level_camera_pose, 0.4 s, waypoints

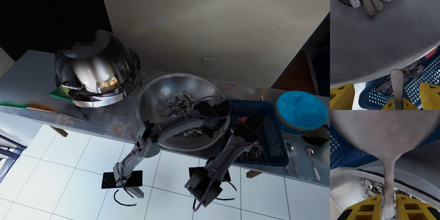R 305 778 352, 6 89 46, -57 40 -72, 10. L 235 761 381, 36 91 21, 64 -40 66, 63. Camera 961, -2 84 54, 100 2 0
R576694338506589546443540428010 L559690345536591521564460566063

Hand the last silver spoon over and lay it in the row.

R591692335508597525471526408000 L557684344538590521565458563064
